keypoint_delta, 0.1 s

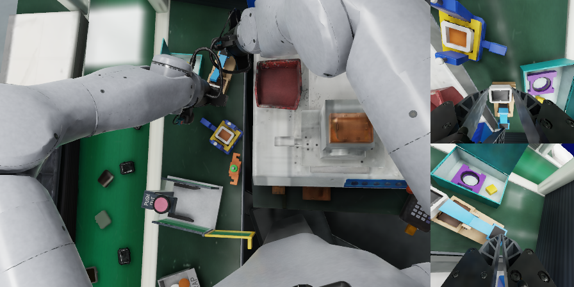R -143 810 365, -48 83 26, -10 -35 93, 0. L -184 809 244, 12 97 19, -94 5 34, 41. Camera 829, -21 97 14, 98 21 0

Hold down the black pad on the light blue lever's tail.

R501506497502502495501499503 L491513503554495497477497525
